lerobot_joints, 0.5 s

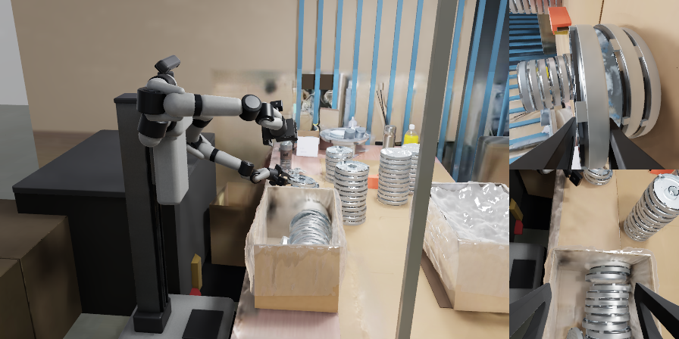R joints -73 79 -60 -112 45 5 -62, 422 -158 430, 13 70 -70, 98 -1 17, 70. L joints 24 48 -2 -114 -45 34 0, 452 403 72, 85 38 -37, -34 -15 -93, 25. Camera 467 -1694 889, -9 94 -34, 100 9 0
{"right_j1.pos": -72.7, "right_j2.pos": 79.3, "right_j3.pos": -60.1, "right_j4.pos": -112.1, "right_j5.pos": 44.6, "right_j6.pos": 4.7, "right_j7.pos": -62.5, "right_grip.pos": 77, "left_j1.pos": 23.9, "left_j2.pos": 47.8, "left_j3.pos": -2.1, "left_j4.pos": -113.7, "left_j5.pos": -44.5, "left_j6.pos": 34.1, "left_j7.pos": -0.1, "left_grip.pos": 28}

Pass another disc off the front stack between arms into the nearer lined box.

{"right_j1.pos": -72.3, "right_j2.pos": 79.3, "right_j3.pos": -60.3, "right_j4.pos": -111.9, "right_j5.pos": 44.6, "right_j6.pos": 4.8, "right_j7.pos": -62.5, "right_grip.pos": 78, "left_j1.pos": 26.2, "left_j2.pos": 53.6, "left_j3.pos": 1.9, "left_j4.pos": -123.6, "left_j5.pos": -42.7, "left_j6.pos": 39.3, "left_j7.pos": -6.0, "left_grip.pos": 0}
